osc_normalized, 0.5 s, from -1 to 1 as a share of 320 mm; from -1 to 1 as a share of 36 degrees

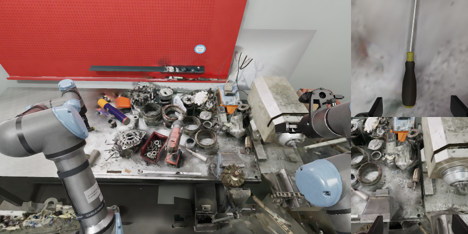R 375 -412 441, 51 -1 -86, 1 -100 1, 87. L 669 556 56, 0 0 -100, 83 55 0, 88. Camera -52 -24 959, 67 3 -74, 5 -100 1

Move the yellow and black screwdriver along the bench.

[0.000, 0.000, 0.000, 0.000, 0.000, 0.000, -0.99, -0.019, -0.020, -0.037, 0.000, 0.001, -0.070, -0.13]
